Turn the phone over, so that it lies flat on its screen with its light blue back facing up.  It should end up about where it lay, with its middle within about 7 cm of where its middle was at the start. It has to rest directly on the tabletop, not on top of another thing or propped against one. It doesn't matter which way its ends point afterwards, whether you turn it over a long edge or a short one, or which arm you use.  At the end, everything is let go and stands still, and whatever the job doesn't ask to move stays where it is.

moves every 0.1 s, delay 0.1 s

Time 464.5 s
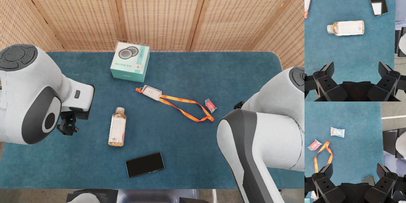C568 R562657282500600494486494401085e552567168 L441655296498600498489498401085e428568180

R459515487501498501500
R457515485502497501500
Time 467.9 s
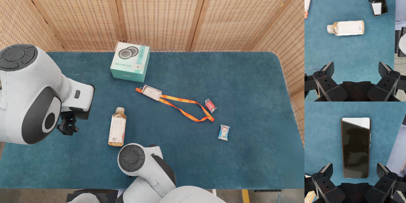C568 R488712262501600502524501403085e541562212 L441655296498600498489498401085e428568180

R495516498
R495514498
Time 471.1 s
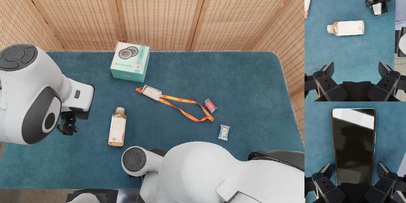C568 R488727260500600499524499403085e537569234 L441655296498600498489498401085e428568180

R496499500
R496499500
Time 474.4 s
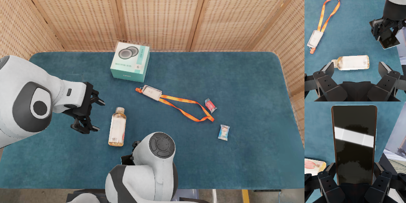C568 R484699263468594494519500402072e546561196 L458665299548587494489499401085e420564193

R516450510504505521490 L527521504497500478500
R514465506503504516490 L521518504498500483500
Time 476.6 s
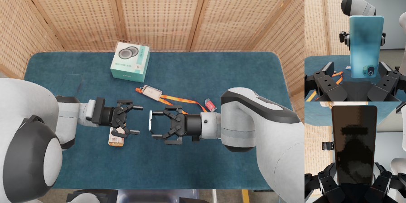C568 R501665294401511506494499400072e559561219 L493676299599501489489500401085e440569254

R506494518503505510490 L511499500
R506494518502505510490 L511500500
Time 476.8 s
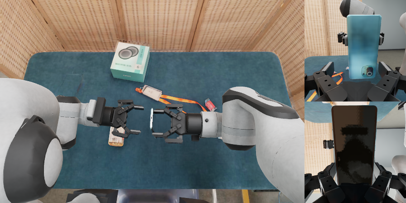C568 R501665295400508506494498400072e559562222 L494676299599500489489500401085e440569254

R506495517502505509490 L510500500
R504495514503505508490 L508500501
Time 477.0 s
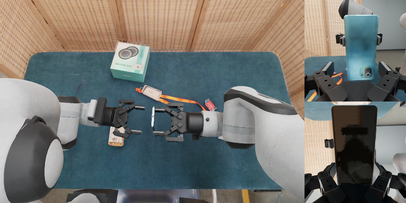C568 R502665296400505507493498400072e558563225 L495676299599500488488500401085e441569254

R503495511503505506490 L507501501
R502494509503504504490 L506501501
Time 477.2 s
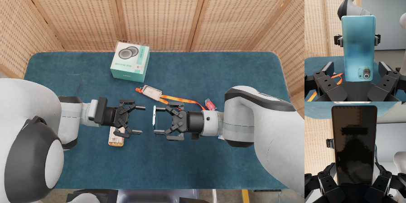C568 R502666297400504507493497400072e558563227 L495676299599500488488500401085e441569254

R501493508503504504490 L505501501
R501491508503504504490 L505501501
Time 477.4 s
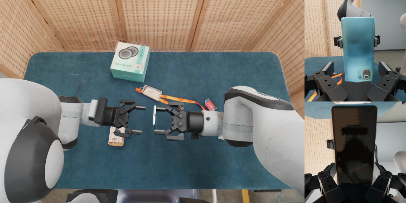C568 R502666297400503507493497400072e558563227 L495676299599500488488500401085e441569254

R501492508503504504490 L505501501
R502492507503504503490 L505501501
R502492507503504503490 L505501501
R502493507503504503490 L505501500
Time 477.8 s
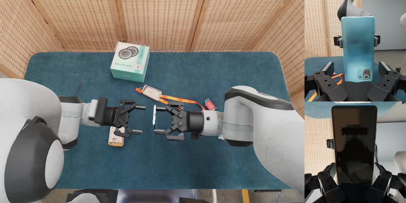C568 R502666297400503507493497400072e558563227 L496675300599500489489500401085e441569254

R502493507503504503490 L504501500
R502493507503504503490 L502502500
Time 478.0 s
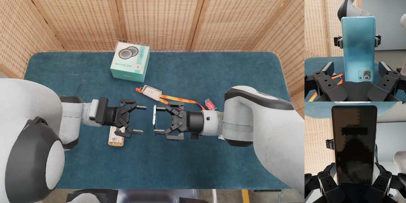C568 R502666297400503507493497400072e558563227 L496675299599500489489500401085e441569254

R502493507503504503490 L501502500
R502493507503504503490 L500502500
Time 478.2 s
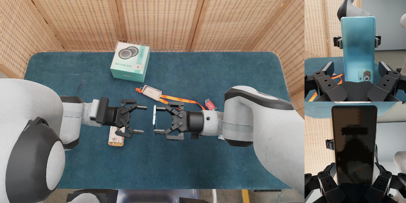C568 R502665297400503508492498400072e558563227 L496675299599499488488500401085e441569254

R501493506503504503490 L500502500
R500495503502503502490 L500502500
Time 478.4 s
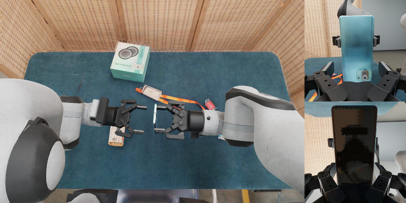C568 R503664299400501510490499400072e558563227 L496675299599499488488500401085e441569254

R499497501 L500502500
R498499499
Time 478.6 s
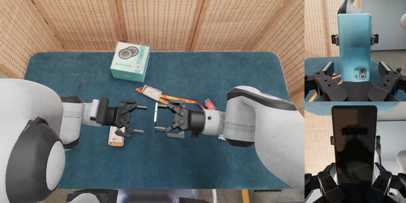C568 R503664299401501511489500401072e559563227 L496676300599500489489500401085e441569254

R497499498
R497499498
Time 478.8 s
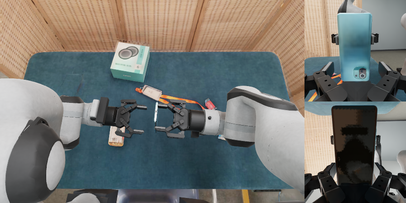C568 R503664299401501511489500401072e559563227 L496676300599500489489500401085e441569254

R497499498
R498499498
R498499498
R498499498
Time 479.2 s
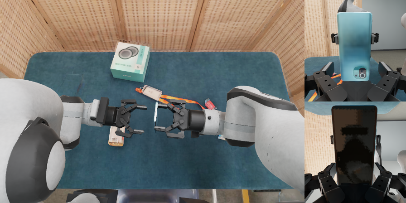C568 R503664299401501511489500401072e559563227 L496676300599500489489500401085e441569254

R498499498
R498499498
R499500498
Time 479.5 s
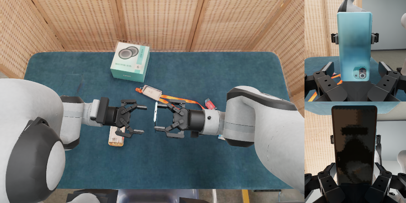C568 R503664299401500511489500401072e558563227 L496676300599500489489500401085e441569254

R500500497
R500500498
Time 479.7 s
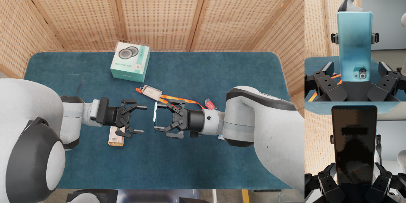C568 R503664299401500511489500401072e558563227 L496676300599500489489500401085e441569254

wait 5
L508500500
L514500500
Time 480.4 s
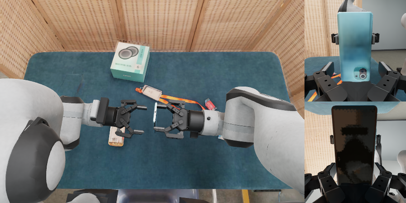C568 R503664299401500511489500401072e558563227 L497676300599500489489500401085e441569254

L518500499
L515499498
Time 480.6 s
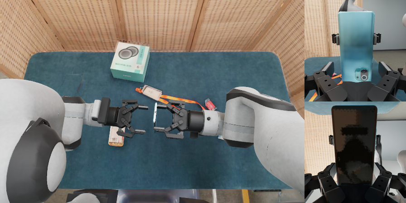C568 R503664299401500511489500401072e558563227 L499676300599500489489500401085e442569253

L512499498
L509498499
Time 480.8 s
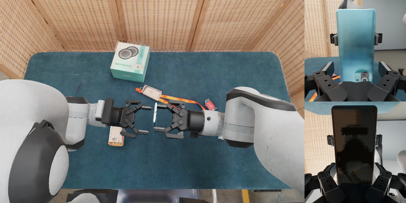C568 R503664299401500511489500401072e558563227 L502676299599500489489501401085e443569253

L508498499
L509498499
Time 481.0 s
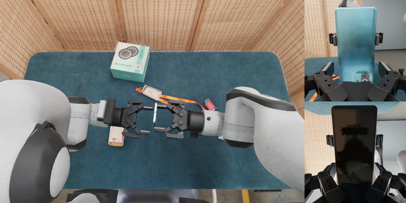C568 R503664299401500511489500401072e558563227 L503676299599500489489501401085e443569253

L509498499
L510497498
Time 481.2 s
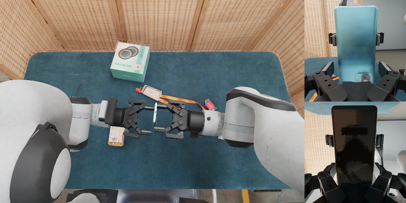C568 R503664299401500511489500401072e558563227 L504677299599500489489501401085e444569253

L508497499
L505497499
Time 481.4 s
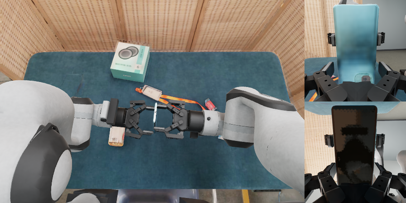C568 R503664299401500511489500401072e558563227 L506677299599500489489501401085e444570253

L502497500
L500496500
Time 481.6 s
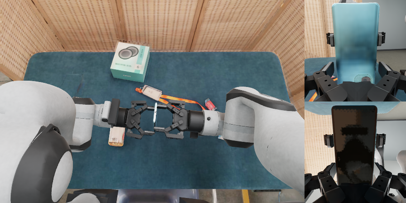C568 R503664299401500511489500401072e558563227 L506677299599500489489501401085e444569253

L500496500
L500496500
L500496500
L500497501
L500497501
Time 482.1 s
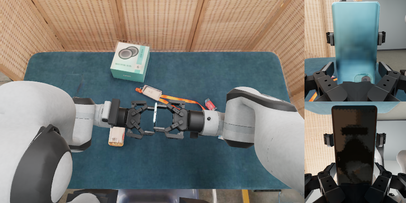C568 R503664299401500511489500401072e559563227 L506676299599500489489501401085e444569252

L500497501
L500497500
L500498500
L499498500
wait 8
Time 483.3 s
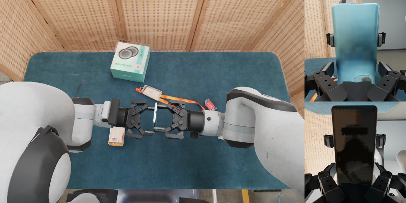C568 R503664299401500511489500401072e559563227 L506676298599500489489501401085e444569252

hold
hold
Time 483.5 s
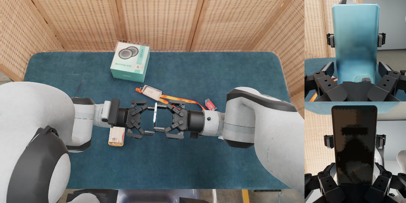C568 R503664299401500511489500401072e559563227 L506676299599500489489500401085e444569252

hold
hold
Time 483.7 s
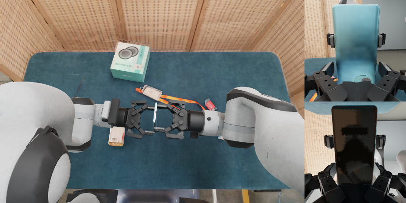C568 R503664299401500511489500401072e559563227 L506676299599500489489500401085e444569252

L499500500500500500460
L499500500500500500460
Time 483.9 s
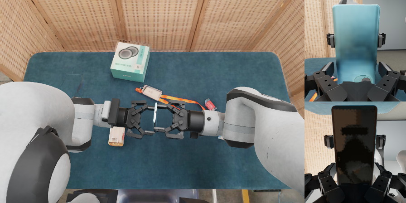C568 R503664299401500511489500401072e559563227 L506676299599500489489500401077e444569252

L500500500500500500460
L500500500500500500460
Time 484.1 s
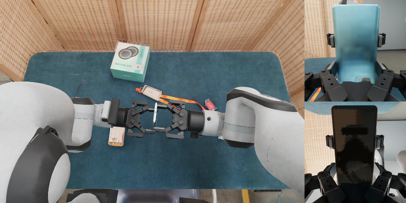C568 R503664299401500511489500401072e559563227 L506676299599500489489500401072e444569252

L500500500500500500460
L500500500500500500460
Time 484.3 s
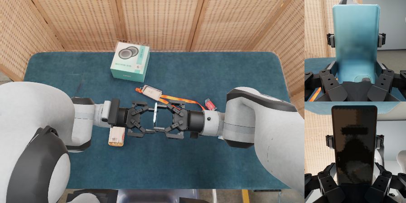C568 R503664299401500511489500401072e559563227 L506676299599500489489500401072e444569252

hold
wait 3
R500500500500499500514
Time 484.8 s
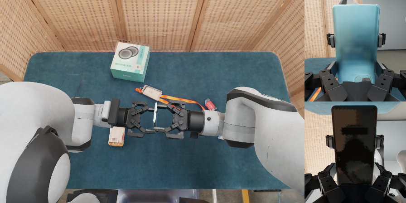C568 R503664299401500511489500401072e559563227 L506676299599500489489500401072e444569252

R500500500500499500513
R500500500500499500513
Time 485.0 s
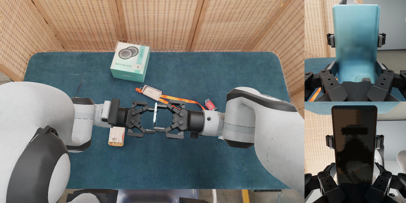C568 R503664299401500511489500401077e559563227 L506676299599500489489500401072e444569252

R500500500500499500508
L500497500
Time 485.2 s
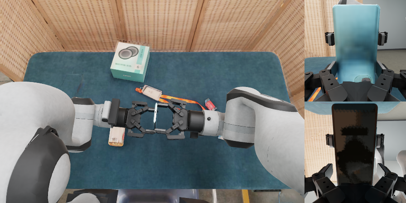C568 R503663299401500511489500401085e559563226 L506677299599501489489500401072e444569252

L500497501
L500497500
L501497500
L501497500
L501497500
L501497500
R510501498500500500500 L501497500
R520501497500501500500 L501497500
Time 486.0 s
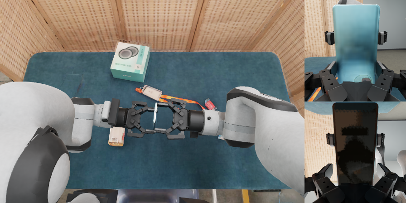C568 R503663299401500511489500401085e559563226 L506677299599501489489500401072e444569252

R535501499500504500500 L500498500500500506490
R546501501500507501500 L500499499500499513490
